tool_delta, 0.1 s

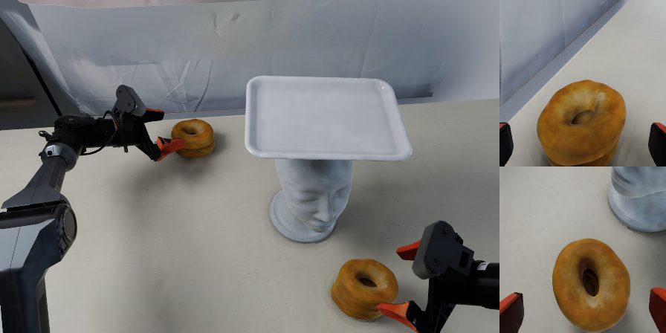R 233 580 221, -55 77 32, 51 0 86, 99. L -184 633 595, 75 43 50, 55 0 -83, 99. Camera 727, 0 79 61, 100 0 0

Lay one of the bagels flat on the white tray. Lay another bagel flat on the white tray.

R497502523497500503501 L501503524502494499501
